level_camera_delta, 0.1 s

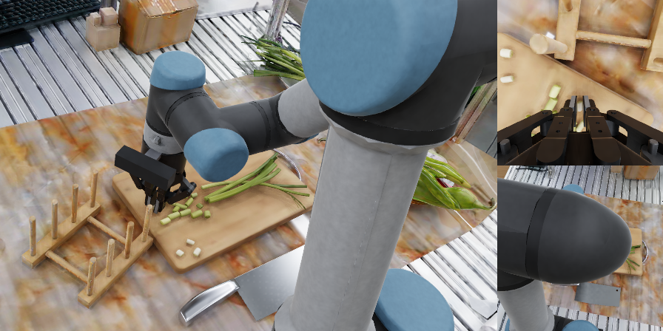R 10 762 661, 0 100 0, -92 0 39, 8. Camera 803, 16 69 71, 97 -23 0

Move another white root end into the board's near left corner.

R501487499500502500492
